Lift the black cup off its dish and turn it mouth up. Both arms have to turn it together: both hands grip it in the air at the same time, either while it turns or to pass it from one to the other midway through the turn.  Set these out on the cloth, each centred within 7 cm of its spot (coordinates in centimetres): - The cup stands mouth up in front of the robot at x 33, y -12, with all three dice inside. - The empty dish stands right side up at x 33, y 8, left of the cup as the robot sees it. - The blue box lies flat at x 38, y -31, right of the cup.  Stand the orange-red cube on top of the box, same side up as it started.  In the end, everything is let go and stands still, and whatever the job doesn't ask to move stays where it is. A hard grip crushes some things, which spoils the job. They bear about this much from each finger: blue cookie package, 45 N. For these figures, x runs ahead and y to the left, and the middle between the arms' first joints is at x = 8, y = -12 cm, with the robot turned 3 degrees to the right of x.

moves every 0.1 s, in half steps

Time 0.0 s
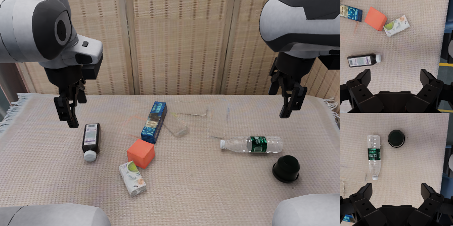C540 R571602379500600503502503400085e575520259 L444604371499600502504502400085e452521251

R477514515500490500489
R456528530500482500489
R438540543500474500492
R425548550498468500500
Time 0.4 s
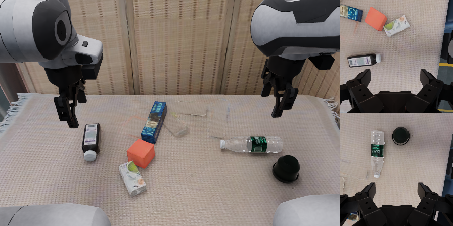C540 R566605382501600504509504400074e576519262 L444604371499600502504502400085e452521251

R419552554496466502500
R419552558496466502500
R437538545496474502500
R437538547496474502500
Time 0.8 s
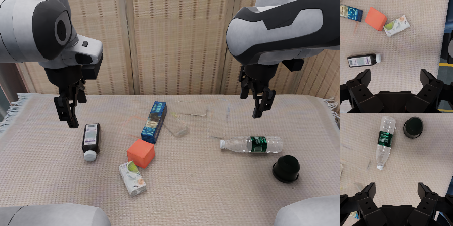C540 R556611389501600503524503403074e576515273 L444604371499600502504502400085e452521251

R435538547496472504500
R425542552498468504500
R440536543498474504500
R435540545496474502500
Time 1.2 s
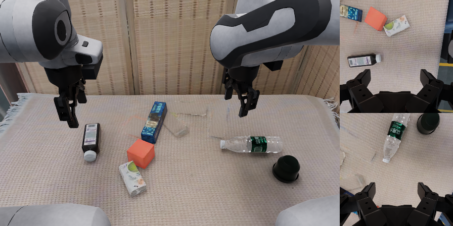C540 R548616395501600503536503407074e574513284 L444604371499600502504502400085e452521251

R433542546496472502500
R425544552496468502500
R438538543498474504500
R437540545496474502500
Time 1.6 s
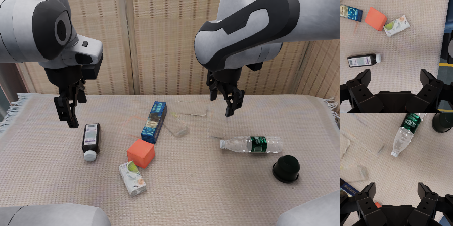C540 R539621400501600503548502412074e572512294 L444604371499600502504502400085e452521251

R435542549498472502500
R427546554498468502500
R440538543498474502500
R437542545496474500500
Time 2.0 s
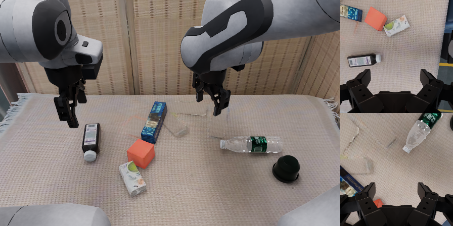C540 R530626406500600502558502419074e569512304 L444604371499600502504502400085e452521251

R437544549498472500500
R429546556498468500500
R443540547498474500500
R443542549498472498500
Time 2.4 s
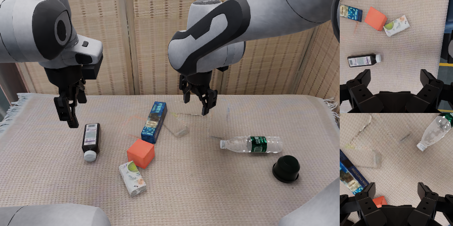C540 R521632412499600501568502426074e565515314 L444604371499600502504502400085e452521251

R441546553500470498500
R433548558500466498500
R443540547500472498500
R441544549500472498500
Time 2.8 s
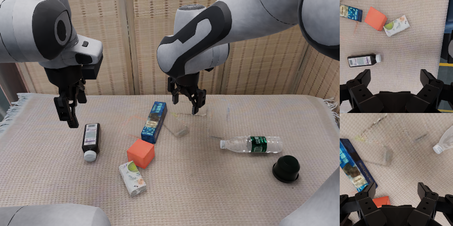C540 R513637418499600501577501436074e562518324 L444604371499600502504502400085e452521251

R437546551500470498500
R431550556500466498500
R443542547500474498500
R441544551500472498500
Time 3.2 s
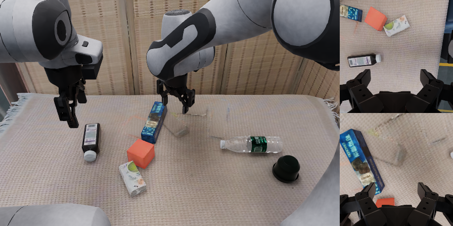C540 R505642423499600501584501446074e558523333 L444604371499600502504502400085e452521251

R437546553500470498500
R429550558500466498500
R443542547498474498500
R443548547498474498500
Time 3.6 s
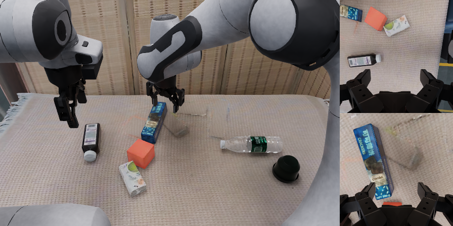C540 R496647430499600501590502457074e554529341 L444604371499600502504502400085e452521251

R450548543498474498500
R452546541498474498500
R456544538496476496500
R464536530496480496500
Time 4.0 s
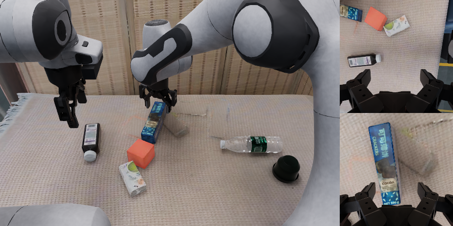C540 R489653435498600501594502467074e550535347 L444604371499600502504502400085e452521251

R475534523496482496500
R483532515498484496500
R491530512498486496500
R494528508498488496500
